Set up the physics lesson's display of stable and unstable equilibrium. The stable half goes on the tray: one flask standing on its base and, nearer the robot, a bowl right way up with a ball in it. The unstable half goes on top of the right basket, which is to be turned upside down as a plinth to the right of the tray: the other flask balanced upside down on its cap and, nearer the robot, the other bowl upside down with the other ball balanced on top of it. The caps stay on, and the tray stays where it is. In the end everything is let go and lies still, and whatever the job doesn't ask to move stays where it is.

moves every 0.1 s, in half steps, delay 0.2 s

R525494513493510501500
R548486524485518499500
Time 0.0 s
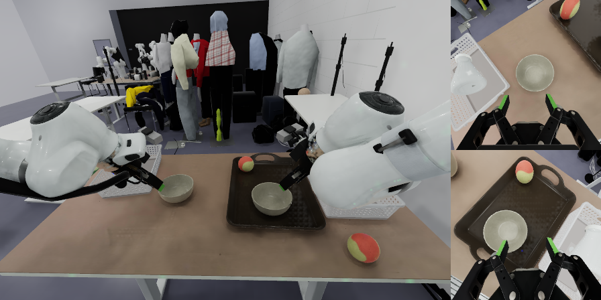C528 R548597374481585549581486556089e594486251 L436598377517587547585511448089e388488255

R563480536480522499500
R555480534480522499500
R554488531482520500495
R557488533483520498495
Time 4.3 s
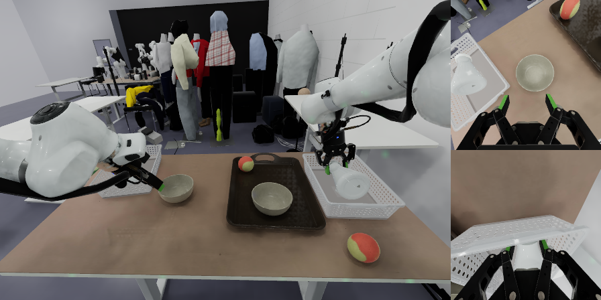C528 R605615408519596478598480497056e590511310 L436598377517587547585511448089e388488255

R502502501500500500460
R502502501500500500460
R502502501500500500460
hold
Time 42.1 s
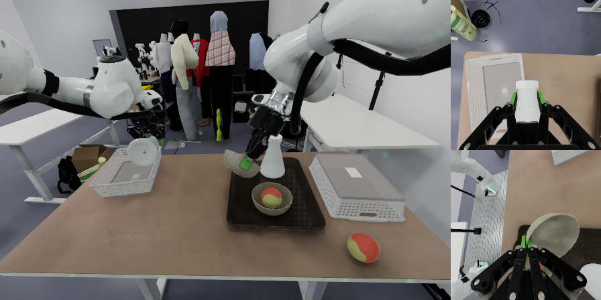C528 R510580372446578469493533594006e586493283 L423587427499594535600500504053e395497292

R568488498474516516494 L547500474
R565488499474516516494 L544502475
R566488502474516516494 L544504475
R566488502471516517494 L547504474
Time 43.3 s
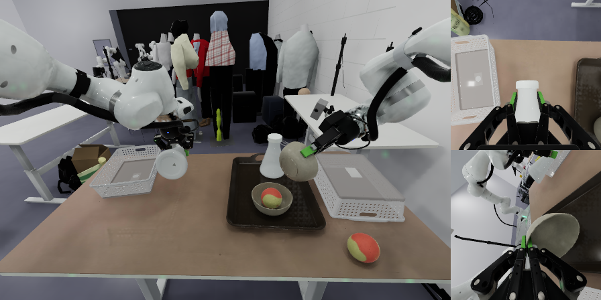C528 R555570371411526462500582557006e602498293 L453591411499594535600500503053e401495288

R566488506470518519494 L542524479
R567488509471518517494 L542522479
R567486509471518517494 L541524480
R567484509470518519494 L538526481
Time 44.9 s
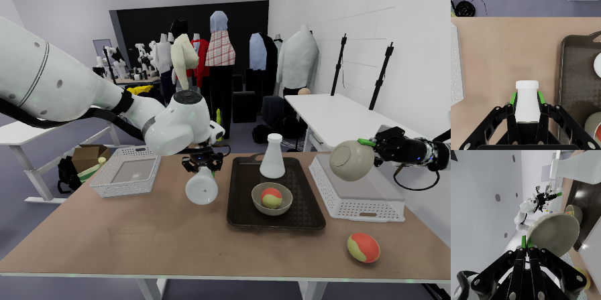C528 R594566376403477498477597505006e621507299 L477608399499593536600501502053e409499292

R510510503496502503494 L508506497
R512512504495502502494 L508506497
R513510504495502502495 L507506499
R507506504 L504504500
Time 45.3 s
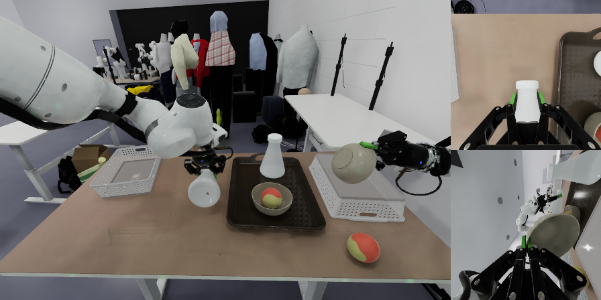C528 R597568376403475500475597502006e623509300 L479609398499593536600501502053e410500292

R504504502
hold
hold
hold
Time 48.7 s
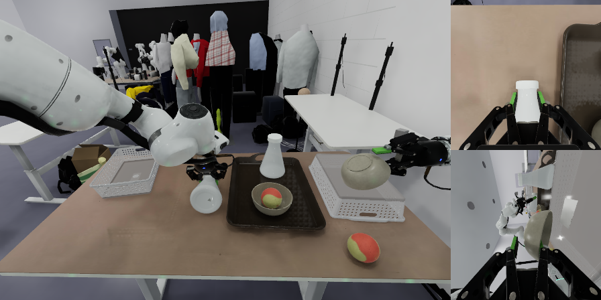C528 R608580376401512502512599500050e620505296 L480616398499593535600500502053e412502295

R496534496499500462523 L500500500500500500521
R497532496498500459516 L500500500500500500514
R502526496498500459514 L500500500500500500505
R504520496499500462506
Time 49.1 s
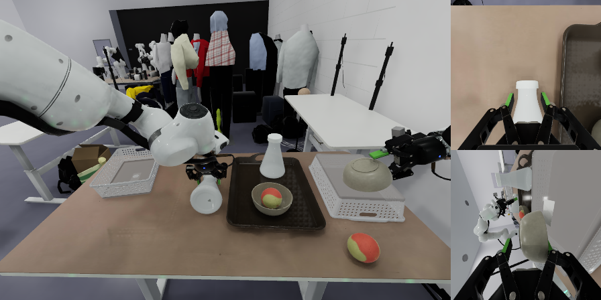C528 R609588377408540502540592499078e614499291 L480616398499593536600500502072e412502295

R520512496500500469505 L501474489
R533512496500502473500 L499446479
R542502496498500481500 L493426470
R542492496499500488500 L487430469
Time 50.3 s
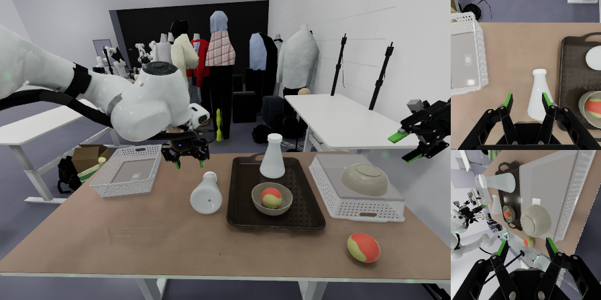C528 R621574377427569501569573499088e608492280 L466590388498593536600501502074e400491273

R431492508498500490500 L436476486
R429500512499500488500 L437480488
R437508509498502490500 L438480489
R433518509498502490500 L435478487
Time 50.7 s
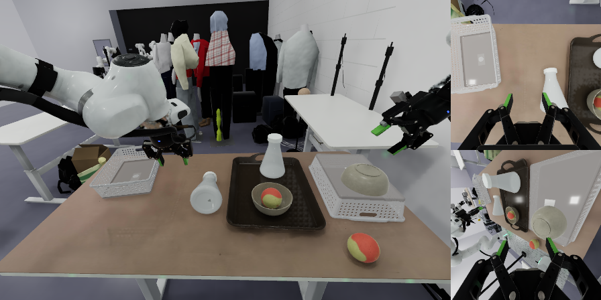C528 R609570378431573500573569498088e604490275 L453585387499593536600501502074e394489266

R457510505499500493500 L462486490
R462506504499500493494 L464488491
R454508506499502493494 L455486491
R428514511499500488500 L432476488
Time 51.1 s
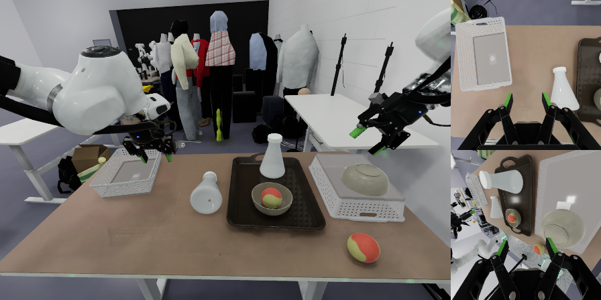C528 R597572380435576500576565497088e601489271 L442581385499593536600501502074e390488258

R454510506500500491500 L459484488
R466508505499502493500 L467490490
R457510505499502493500 L457488492
R424514509499500488500 L431476490
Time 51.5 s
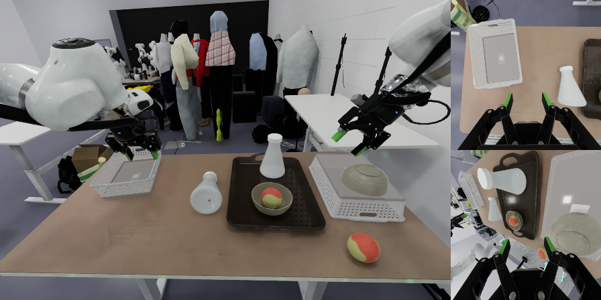C528 R587574382440580499580560496082e598488270 L432577383499593536600501502074e386488253

R424514509499500488500 L459484488
R437512509501502489500 L495498493
R439512510501502489500 L511508501
R460508504501500494500 L505502503
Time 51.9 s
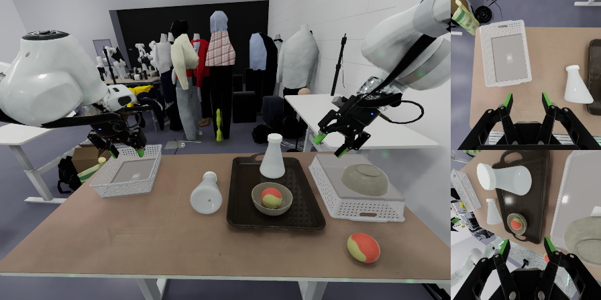C528 R573576384445584499584555496082e596488269 L422574382499593536600501502074e384488248

R460508504501500494500
R456510507502502492500
R426514510502500487500
R454510506502500492500
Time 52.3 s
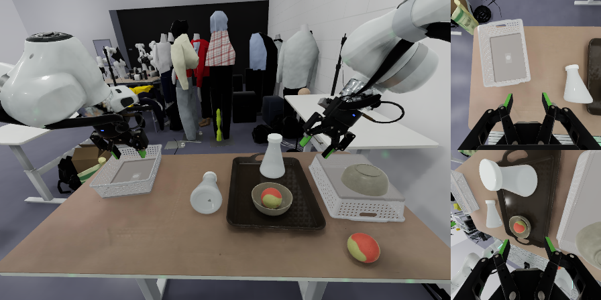C528 R563578385450586500586550496082e594488270 L423574382499593536600501502074e384488248

R467510508502502492500
R458510508504502491500
R422514508504500487500
R425516507504502487496
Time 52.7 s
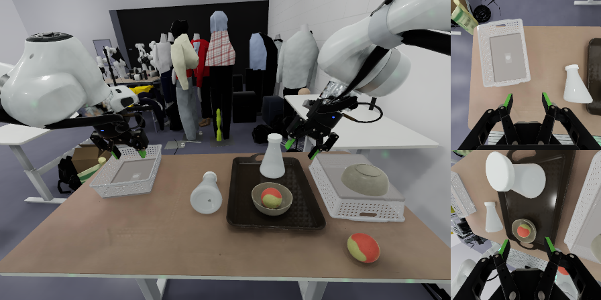C528 R553580386455589501589545496082e592488271 L423574382499593536600500502074e384488249

R439516510506502487500
R436514511506500487500
R460508504504500493500
R461508507504502493500
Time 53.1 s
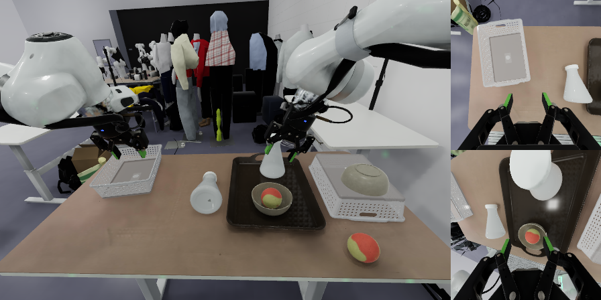C528 R539583388462592504593538497078e589489272 L423574382499593536600500502074e384488249

R455508509507502490500
R424514504509500487500
R453510504506500492500
R469510509506502492500
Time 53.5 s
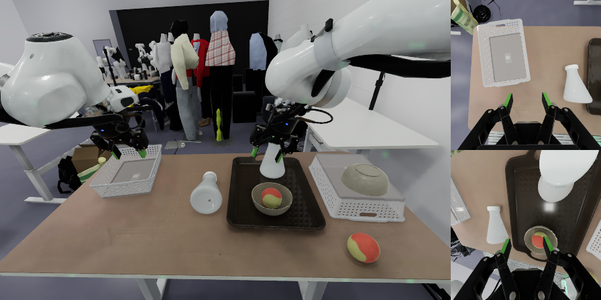C528 R526585388469595509595531499078e586490275 L423574382499593536600500502074e384488249

R455508509507502490500
R422514504509500487500
R426516505512502486500
R440514512512502486500
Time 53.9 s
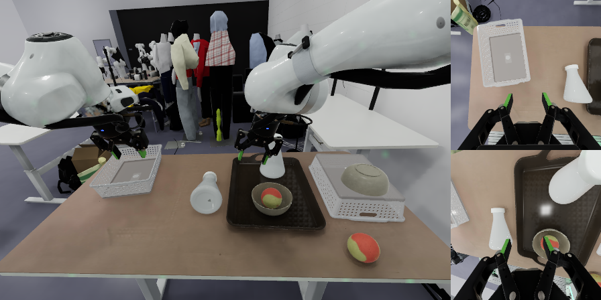C528 R515587389476596513597525500078e583491278 L423574382499593536600500502074e384488249

R432514506512502486500
R458508504506502492500
R462508505509500491500
R453508508513500488500
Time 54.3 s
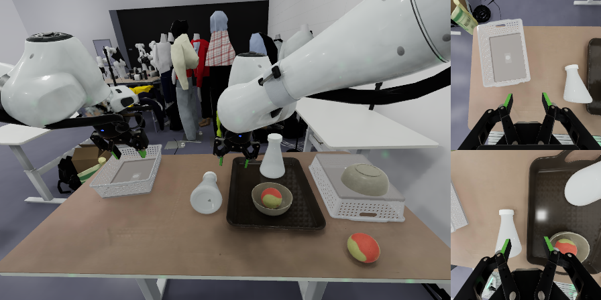C528 R501590389485597520599516501078e578494283 L423574382499593536600500502074e384488249

R429514503513502487500
R453514504508502493500
R479504510508500493500
R479500507508500493500
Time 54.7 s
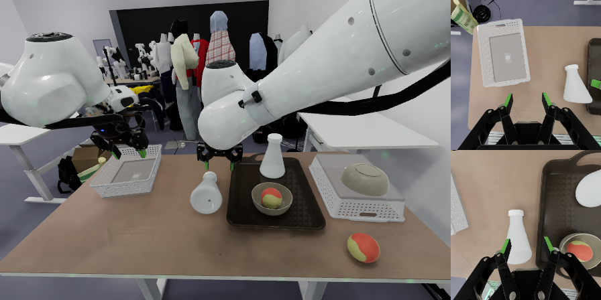C528 R490593389491596527600509501078e573497287 L423574382499593536600500502074e384488249

R462506499508500493500
R472508502505502494500
R485504508504502496500
R487502503504500496500
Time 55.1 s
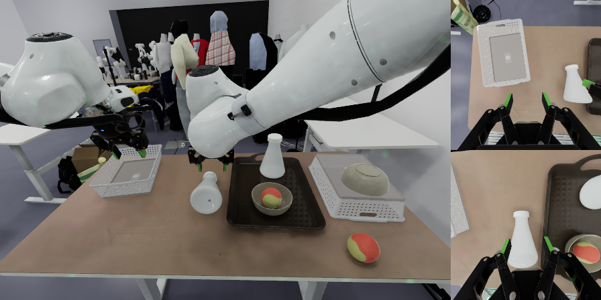C528 R484594389495595532600504502078e570500289 L423574382499593536600500502074e384488249

R486502502
R487502503504500497500
R487502504503500495500
R487502503503502495500
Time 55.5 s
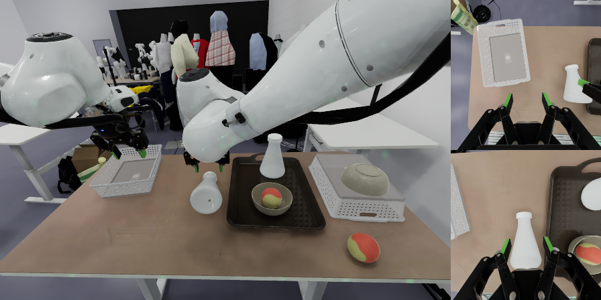C528 R482595390497594534600502502078e567501290 L423574382499593536600500502074e384488249

R492500503
hold
R504498502
hold
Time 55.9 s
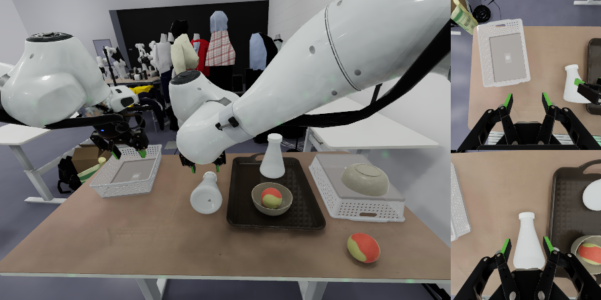C528 R479595390499594535600500501078e565502291 L423574382499593536600500502074e384488249

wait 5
R499530511
R498558521
R496558522
R495552524
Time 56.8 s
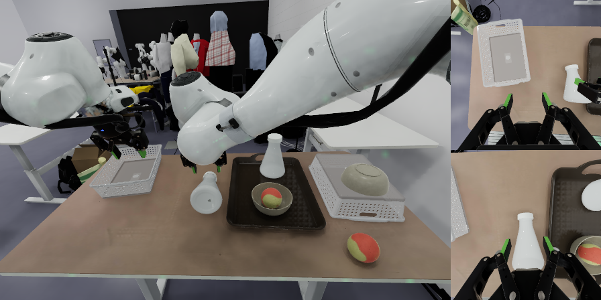C528 R480598391500594535600499501078e565503292 L423574382499593536600500502074e384488249

R496546522
R496548521
R495544520
R497526514
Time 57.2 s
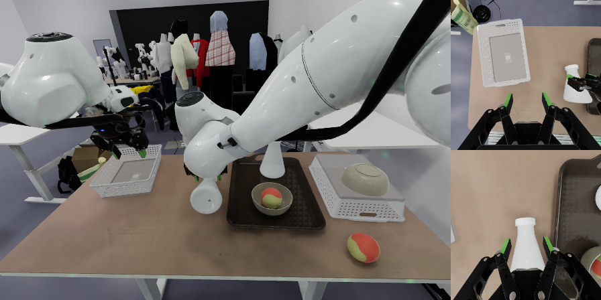C528 R480608395500594535600499501078e562507296 L423574382499593536600500502074e384488249

R496514507502500501460
R496510504502500501460
R498500504502500501460
R499498502500500500460
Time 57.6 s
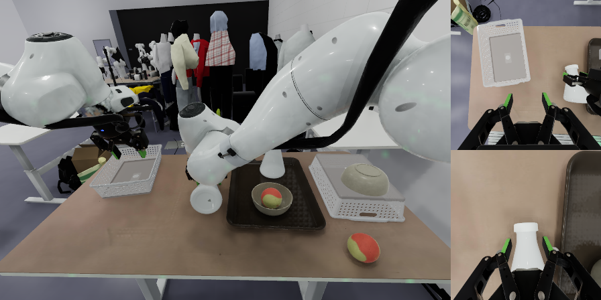C528 R479615397500593536600500501070e560511300 L423574382499593536600500502074e384488249

R499500502500500500460
R498500499500500500460
R500500500500500500460
hold
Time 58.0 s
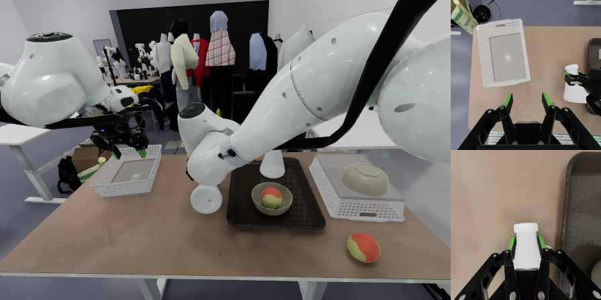C528 R479615398500593536600500501054e561511300 L423574382499593536600500502074e384488249

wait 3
R505468498496502503490
R512438495495506506490
R521406490492508507490
R526402484491508509490
R532416485490510511490
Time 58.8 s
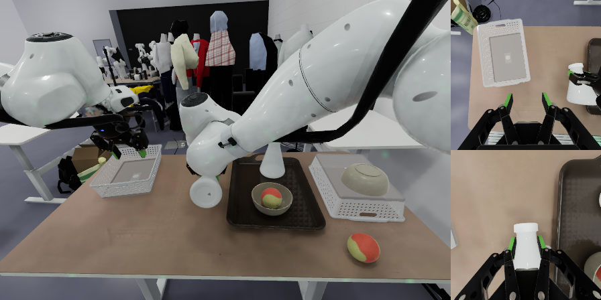C528 R481606398498594534600503498054e563508298 L423574382499593536600500502074e384488249

R542426488491512513490
R561436486491514518490
R573440483494516521490
R579456486495516520490
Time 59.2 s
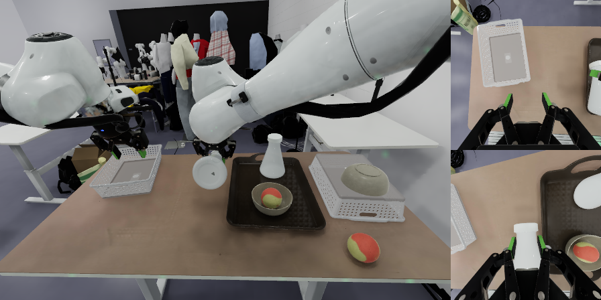C528 R488589396493595529599511488054e571500290 L423574382499593536600500502074e384488249

R566472484495514520490
R555484488496512518490
R564486494497512519490
R567488491496514518490
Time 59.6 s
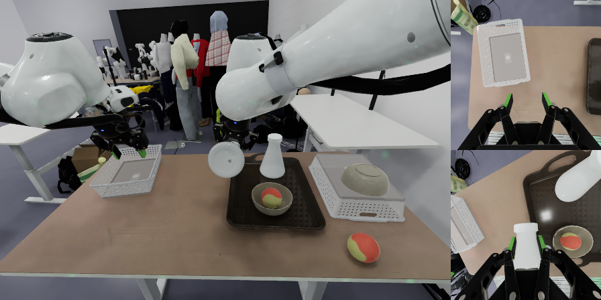C528 R503580393483595527594523476054e579493280 L423574382499593536600500502074e384488249

R564490492496514518490
R565492495496514518490
R565490495495514520490
R567492496493514519490
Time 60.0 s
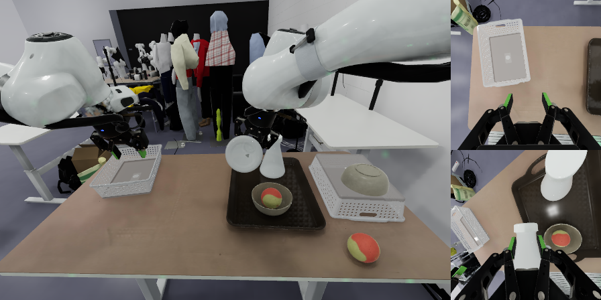C528 R517577393474593526587534465054e585489272 L423574382499593536600500502074e384488249

R566492497491516518490
R564494498490516520490
R566494502490514520490
R566494502488514519490
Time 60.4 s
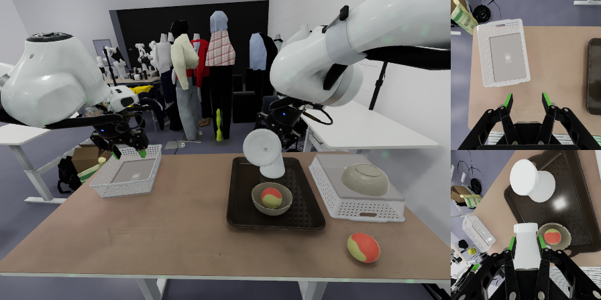C528 R531575392465591524577542453054e588488267 L423574382499593536600500502074e384488249

R564494505486516520490
R563492507486516520490
R564494510484516519490
R563496512483516521490
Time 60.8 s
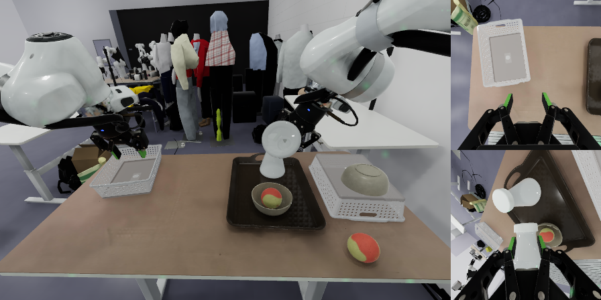C528 R546574393456587521564547440054e591488266 L423574382499593536600500502074e384488249

R563498516481516520490
R565498517481516520490
R561496517480516521490
R561498517480516521490
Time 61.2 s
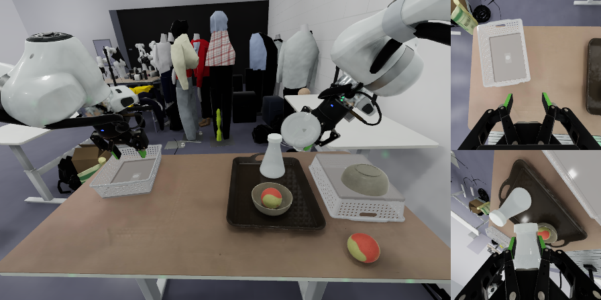C528 R560574396447583516549546426054e594488270 L423574382499593536600500502074e384488249

R563500521479516521490
R562498524477516520490
R559498525476516521490
R562498524476516521490
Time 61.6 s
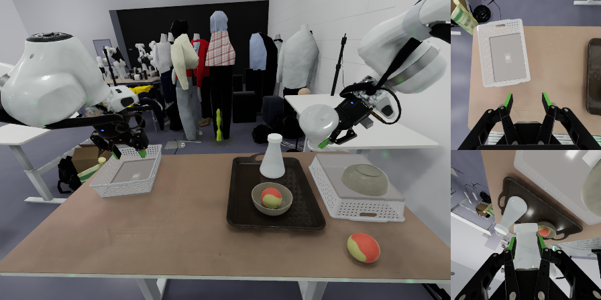C528 R573574399437577511533539414054e597491279 L423574382499593536600500502074e384488249

R563500525476516521490
R563500525476516521490
R561500526476516521490
R561498526476516521490
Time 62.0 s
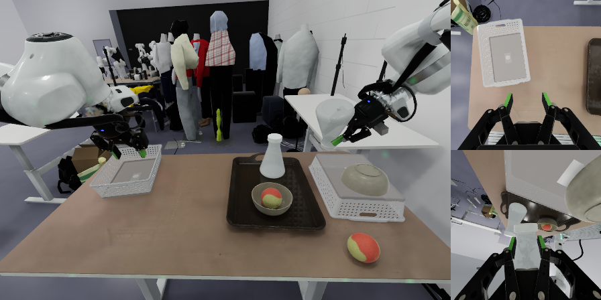C528 R587575404427568506516526405054e602496290 L423574382499593536600500502074e384488249

R559506525476516521490
R559514525479514521490
R546530521483512516490
R532532516487508512490
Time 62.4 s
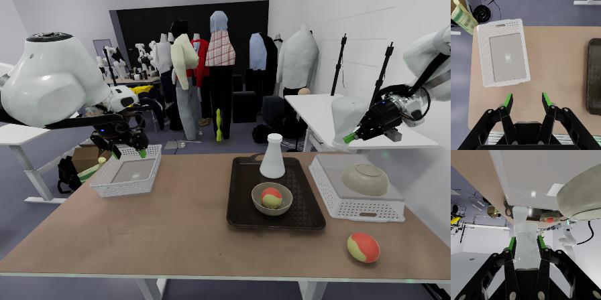C528 R600576409418557505501510400054e610504301 L423574382499593536600500502074e384488249

R517528511492506507490
R510510507496502504490
R505510503
R501514503
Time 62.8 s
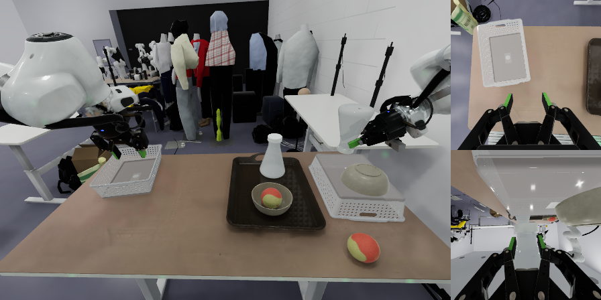C528 R606583411414551505495501400054e615512307 L423574382499593536600500502074e384488249

R503522504499502502490
R503520504
R501514503
R502512501
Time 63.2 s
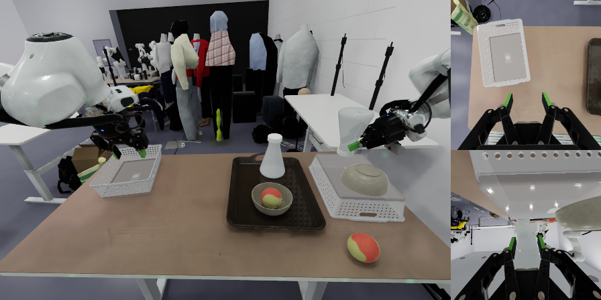C528 R607586411414551504495500400054e615513309 L423574382499593536600500502074e384488249

R501514503
R501514503
R501508503
hold
